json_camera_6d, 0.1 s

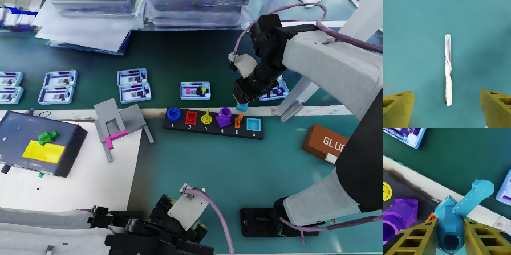R 163 -96 584, -9 24 97, 86 -46 20, 26. L -18 214 474, 28 5 96, 79 55 -25, 69. Camera 590, 0 -41 -91
{"right": {"position": [0.163, -0.096, 0.584], "rotation": [-0.495, -0.853, 0.167, 0.864, -0.462, 0.199], "gripper": 0.026}, "left": {"position": [-0.018, 0.214, 0.474], "rotation": [0.542, -0.833, -0.115, 0.794, 0.552, -0.255], "gripper": 0.069}}

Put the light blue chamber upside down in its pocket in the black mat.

{"right": {"position": [0.185, -0.094, 0.564], "rotation": [-0.541, -0.839, 0.056, 0.830, -0.522, 0.198], "gripper": 0.009}, "left": {"position": [-0.018, 0.214, 0.474], "rotation": [0.542, -0.833, -0.115, 0.794, 0.552, -0.255], "gripper": 0.070}}
